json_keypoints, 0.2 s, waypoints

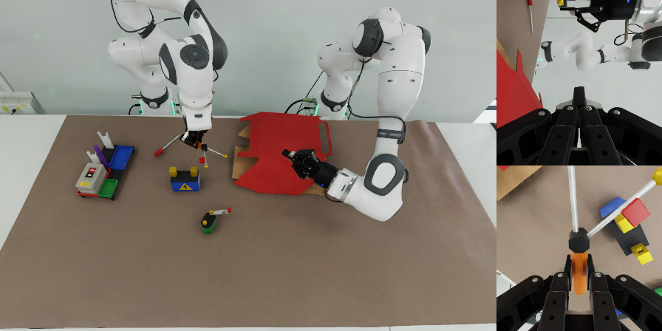R 415 -178 153, -8 -9 -99, 82 -57 -2, 18. L 484 109 188, -61 -80 0, 0 0 100, 1. Camera 1059 -56 891, -60 5 -80, 3 100 4
{"right": {"points": [424.2, -167.1, 272.2, 398.9, -167.0, 153.3, 430.4, -188.6, 152.7]}, "left": {"points": [557.0, 204.8, 187.7, 484.2, 109.4, 198.3, 484.1, 109.4, 177.8]}}

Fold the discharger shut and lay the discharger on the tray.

{"right": {"points": [429.2, -140.8, 286.3, 413.0, -149.2, 167.2, 432.3, -156.0, 166.9]}, "left": {"points": [557.2, 204.4, 189.0, 484.5, 108.8, 198.7, 484.7, 108.9, 177.9]}}
